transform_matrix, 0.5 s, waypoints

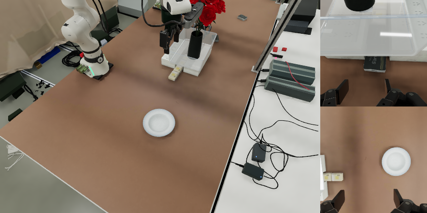R 586 -579 426, 3 -1 -100, 0 -100 1, 88. L 505 98 64, 5 -58 -81, -100 -8 0, 67. Camera 855 -1141 872, -30 50 -81, 87 49 -2
right matrix: 1.000 0.005 0.029 0.586 0.005 -1.000 -0.005 -0.579 0.029 0.006 -1.000 0.426; gripper: 0.088
left matrix: 0.060 -0.997 0.049 0.505 -0.811 -0.077 -0.580 0.098 0.582 -0.005 -0.813 0.064; gripper: 0.067

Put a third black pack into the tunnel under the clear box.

left matrix: 0.184 -0.976 0.118 0.537 -0.803 -0.219 -0.555 0.184 0.567 0.007 -0.824 0.094; gripper: 0.070
